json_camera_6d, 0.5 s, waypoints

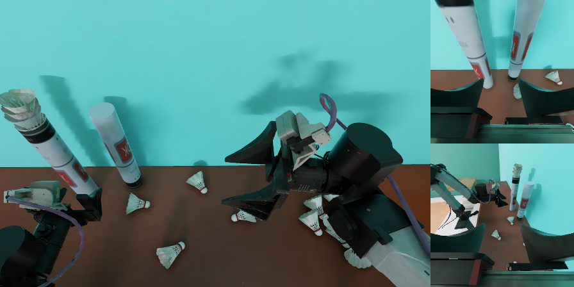R 27 62 396, -99 -10 3, 10 -75 65, 87. L -342 120 557, -3 -74 67, 100 1 5, 86. Camera 703, 4 -64 -77
{"right": {"position": [0.027, 0.062, 0.396], "rotation": [0.045, -0.652, -0.757, 0.097, -0.751, 0.653], "gripper": 0.087}, "left": {"position": [-0.342, 0.120, 0.557], "rotation": [0.047, -0.673, -0.738, 0.999, 0.011, 0.053], "gripper": 0.086}}

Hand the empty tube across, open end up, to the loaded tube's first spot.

{"right": {"position": [0.027, 0.062, 0.396], "rotation": [0.045, -0.651, -0.758, 0.095, -0.752, 0.652], "gripper": 0.087}, "left": {"position": [-0.294, 0.075, 0.545], "rotation": [0.051, -0.649, -0.759, 0.996, 0.093, -0.013], "gripper": 0.087}}
